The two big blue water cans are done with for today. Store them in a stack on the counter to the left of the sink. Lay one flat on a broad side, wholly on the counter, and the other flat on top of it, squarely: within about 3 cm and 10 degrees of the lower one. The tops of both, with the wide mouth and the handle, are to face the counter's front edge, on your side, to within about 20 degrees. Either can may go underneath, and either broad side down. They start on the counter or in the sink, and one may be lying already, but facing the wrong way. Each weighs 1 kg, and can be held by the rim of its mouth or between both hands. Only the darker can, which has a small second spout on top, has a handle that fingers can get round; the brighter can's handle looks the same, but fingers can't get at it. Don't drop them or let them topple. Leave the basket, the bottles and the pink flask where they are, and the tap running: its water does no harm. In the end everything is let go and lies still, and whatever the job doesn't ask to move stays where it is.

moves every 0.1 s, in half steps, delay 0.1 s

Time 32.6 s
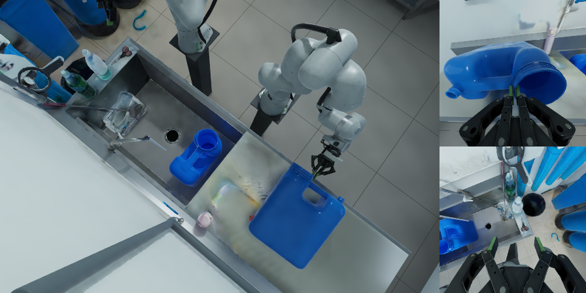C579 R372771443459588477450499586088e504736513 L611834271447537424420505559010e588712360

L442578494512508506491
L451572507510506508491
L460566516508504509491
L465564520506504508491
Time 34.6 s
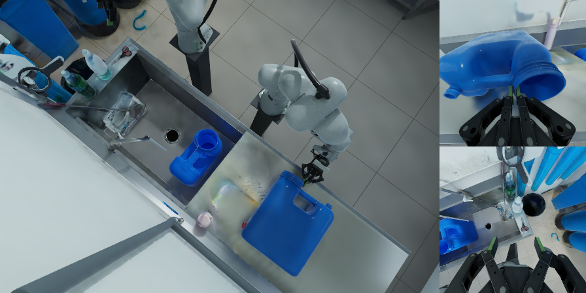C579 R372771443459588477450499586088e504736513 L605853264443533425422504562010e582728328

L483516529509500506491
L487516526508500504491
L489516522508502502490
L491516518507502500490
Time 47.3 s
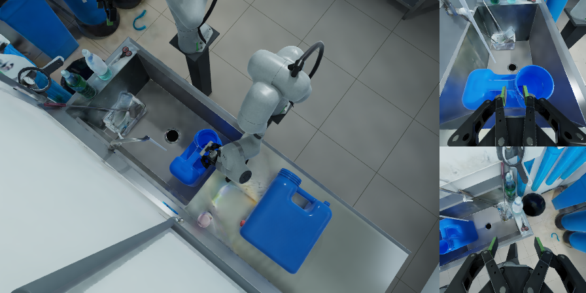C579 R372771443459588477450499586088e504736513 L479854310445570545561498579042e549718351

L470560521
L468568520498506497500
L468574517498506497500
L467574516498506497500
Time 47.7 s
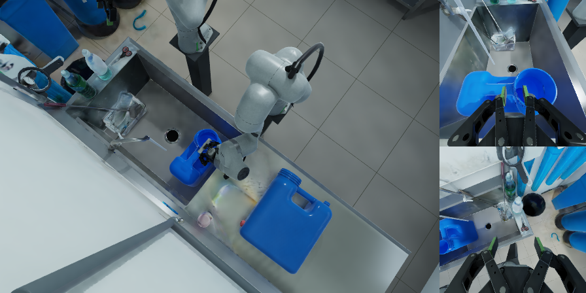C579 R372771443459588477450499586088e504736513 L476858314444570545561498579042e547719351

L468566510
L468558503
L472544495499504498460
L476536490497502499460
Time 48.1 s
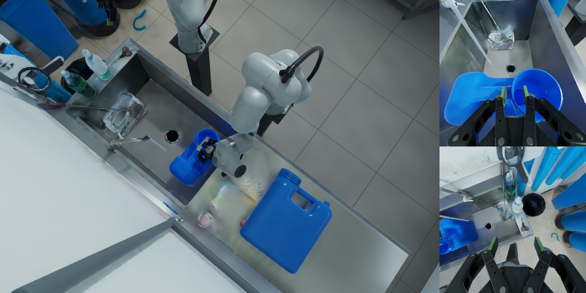C579 R372771443459588477450499586088e504736513 L474864317445570545562498579042e543722349

L480530489497502499460
L482528491497504499474
L484530494499504498489
L484530494499504498489
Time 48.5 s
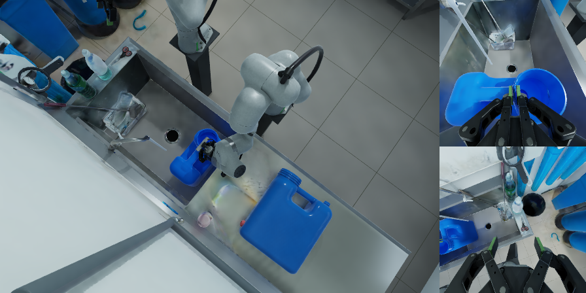C579 R372771443459588477450499586088e504736513 L473864317444570545561498579011e542722349

L484530494501504497490
L485530496
L491528497
L492528498
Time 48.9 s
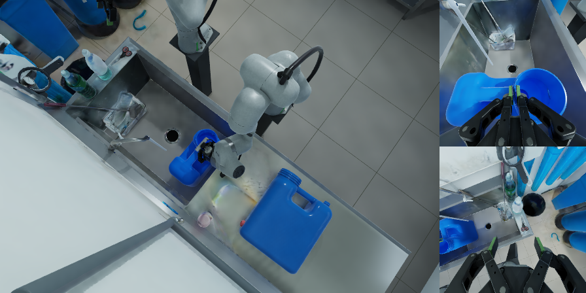C579 R372771443459588477450499586088e504736513 L472864316444570545562499578011e542722349

L494528499
L487516492
L481504484
L475492478
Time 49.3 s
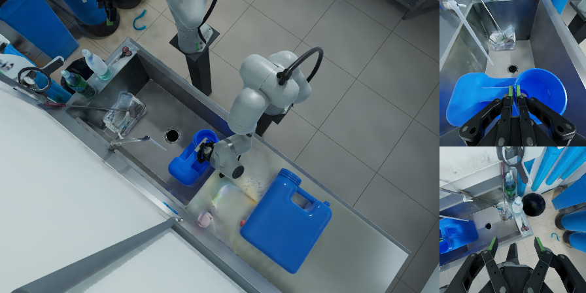C579 R372771443459588477450499586088e504736513 L471864315444570545562500578011e541723348

L471478472
L473446472
L476416475
L484380484
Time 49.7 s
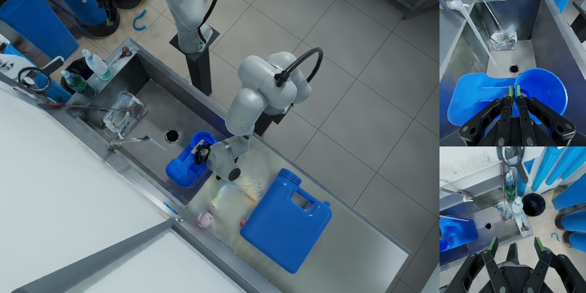C579 R372771443459588477450499586088e504736513 L467863312445571545562499578011e540724348

L492346496
L501358504
L506338515
L510328522503500505491
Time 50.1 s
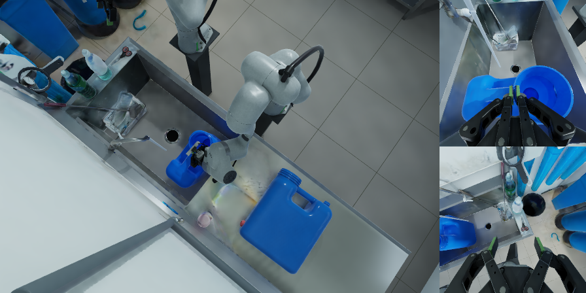C579 R372771443459588477450499586088e504736513 L464855309447573544563498578010e543721350

L512354521
L515344521
L518336526
L521362527
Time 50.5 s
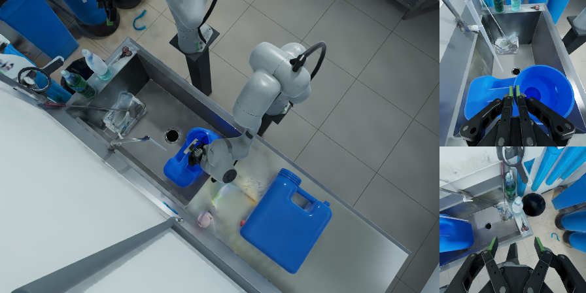C579 R372771443459588477450499586088e504736513 L463839309447573544563499578009e550716356

L521350527
L521340527
L521366527
L520392522
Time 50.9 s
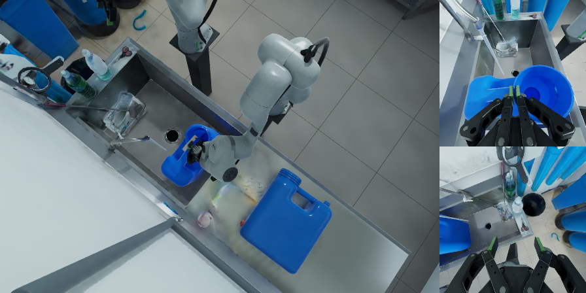C579 R372771443459588477450499586088e504736513 L463827309447572544563498578009e557713361

L518420519
L520442518
L521450517
L520450515
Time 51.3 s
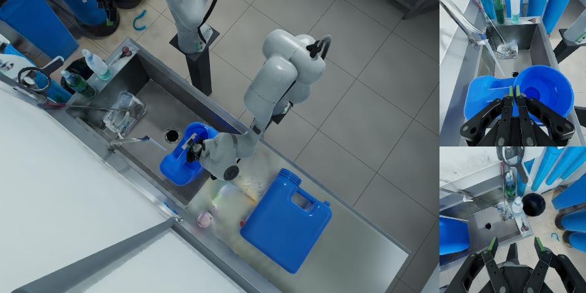C579 R372771443459588477450499586088e504736513 L463819310446572544563498578009e561711364

L516448513
L510452510
L503460508
L499474506
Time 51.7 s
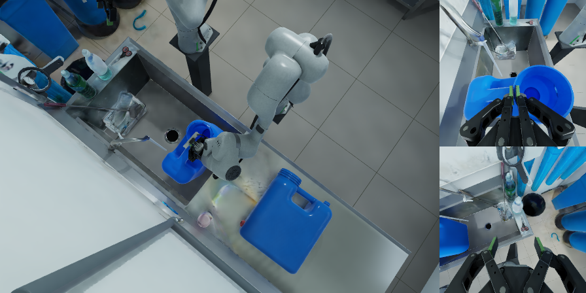C579 R372771443459588477450499586088e504736513 L466815312447571546563497578009e563710366

L498490501
L498502497
L497508495
L495510493
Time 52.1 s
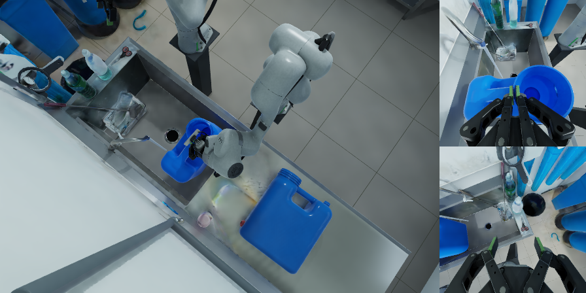C579 R372771443459588477450499586088e504736513 L466812313446571545563498578009e566710368

L494508492
L494508492
L494508492
L494508492
L494506492
L494504492
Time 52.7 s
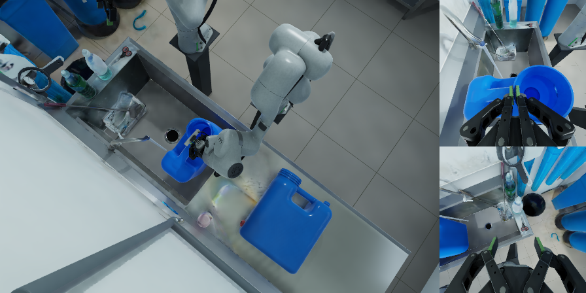C579 R372771443459588477450499586088e504736513 L466812313446571546563498578009e566710368

L494502492
L494500492
L494498495
L495498496
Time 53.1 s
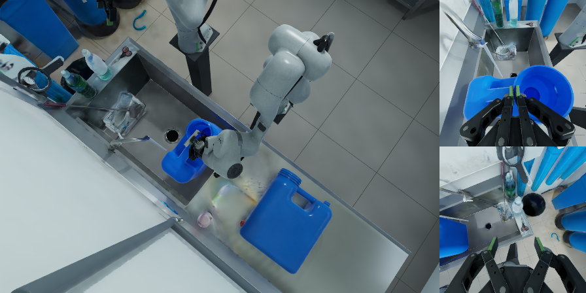C579 R372771443459588477450499586088e504736513 L466813312446571545562498578009e565710367

hold
hold
hold
hold
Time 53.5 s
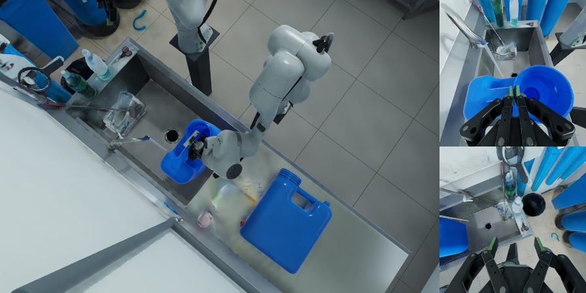C579 R372771443459588477450499586088e504736513 L465813312446571545562498578009e565710367

hold
L502452503500498500492
L502404503501494502492
L503358505501490502492
L509324513501488502492
L515358519501492502492
L521360520501490502492
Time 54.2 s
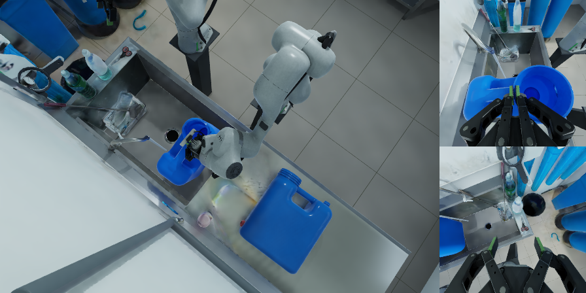C579 R372771443459588477450499586088e504736513 L463798310444571543560499580009e569709371

L521364520502490499492
L522354514502488499492
L518338509502486499492
L528332498500478500492
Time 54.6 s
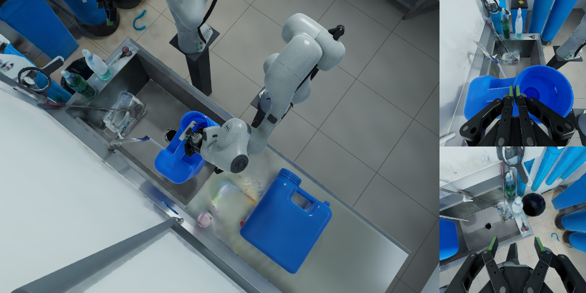C579 R372771443459588477450499586088e504736513 L464778312442570541557500582009e577708377

L538332488500470500492
L557346473500460500492
L571358463499452498492
L580372454501446497492
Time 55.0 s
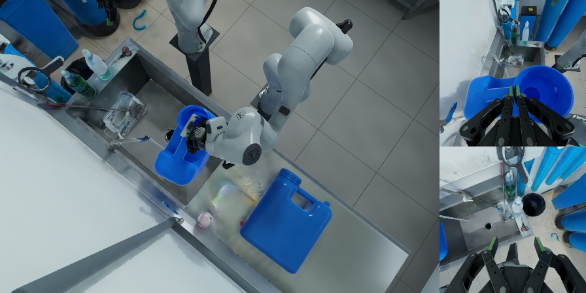C579 R372771443459588477450499586088e504736513 L468754309436570532545500589009e584709383

L582380453501444497492
L581386449500442500492
L578390444500442500492
L571408441497446499492
